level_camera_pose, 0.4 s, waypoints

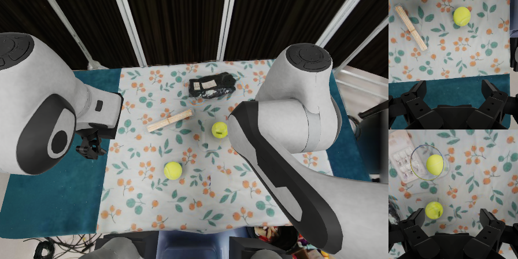R 177 606 234, 0 100 1, -8 1 -100, 85. L -235 531 191, -2 100 3, -10 3 -99, 85. Camera 851, -1 93 36, 100 1 0
R544651308500600501492501400085 L441633298498600503490503401085

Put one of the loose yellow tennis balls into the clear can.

R525682327500600500492500400085
